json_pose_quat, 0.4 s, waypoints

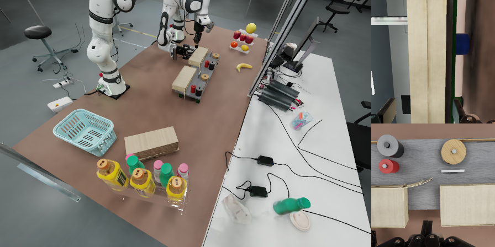R 453 -45 291, -1 0 -100, 10 -100 0, 0. L 349 157 102, 99 10 0, 0 0 -100, 72. Camera 857 -1146 874, -21 55 -81, 89 44 7
{"right": {"position": [0.453, -0.045, 0.291], "rotation": [0.002, 0.999, 0.048, -0.003], "gripper": 0.000}, "left": {"position": [0.349, 0.157, 0.102], "rotation": [0.526, -0.523, 0.475, -0.474], "gripper": 0.072}}

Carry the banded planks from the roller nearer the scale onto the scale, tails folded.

{"right": {"position": [0.452, -0.045, 0.291]}, "left": {"position": [0.379, 0.157, 0.102], "rotation": [0.524, -0.523, 0.475, -0.475], "gripper": 0.073}}
